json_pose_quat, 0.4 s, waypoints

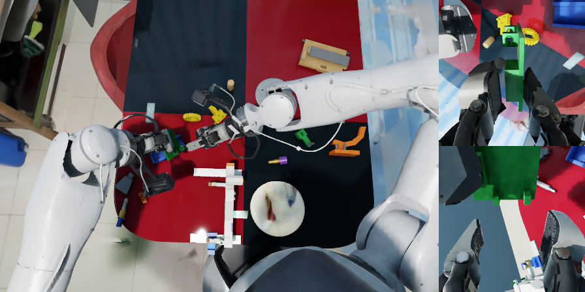R 432 -90 264, 37 80 -48, 18 -57 -80, 59. L 477 -29 283, -6 -49 -87, 38 80 -47, 17. Camera 253 -33 994, 17 -14 -97, -64 -77 0
{"right": {"position": [0.432, -0.090, 0.264], "rotation": [0.466, -0.860, 0.007, -0.209], "gripper": 0.059}, "left": {"position": [0.477, -0.029, 0.283], "rotation": [0.021, 0.193, 0.948, -0.252], "gripper": 0.017}}

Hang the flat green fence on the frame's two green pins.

{"right": {"position": [0.349, -0.196, 0.192], "rotation": [0.381, -0.867, -0.170, -0.275], "gripper": 0.060}, "left": {"position": [0.346, -0.016, 0.230], "rotation": [0.012, 0.283, 0.955, -0.090], "gripper": 0.000}}
